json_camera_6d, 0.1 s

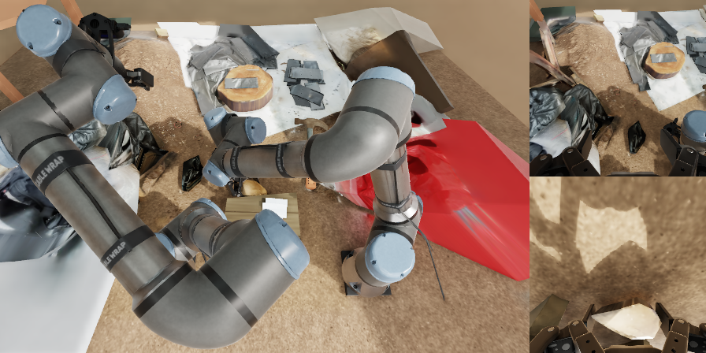R -51 54 1097, 31 75 58, 67 -61 42, 78. L -339 -227 781, 0 -1 100, 100 1 0, 88. Camera 1002, 2 -48 -88
{"right": {"position": [-0.051, 0.054, 1.097], "rotation": [-0.673, -0.259, 0.693, 0.670, -0.609, 0.423], "gripper": 0.078}, "left": {"position": [-0.339, -0.227, 0.781], "rotation": [0.014, -1.000, -0.006, 1.000, 0.014, -0.004], "gripper": 0.088}}

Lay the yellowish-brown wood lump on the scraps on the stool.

{"right": {"position": [-0.056, 0.039, 1.085], "rotation": [-0.673, -0.263, 0.691, 0.671, -0.611, 0.421], "gripper": 0.055}, "left": {"position": [-0.339, -0.227, 0.781], "rotation": [0.014, -1.000, -0.006, 1.000, 0.014, -0.004], "gripper": 0.088}}
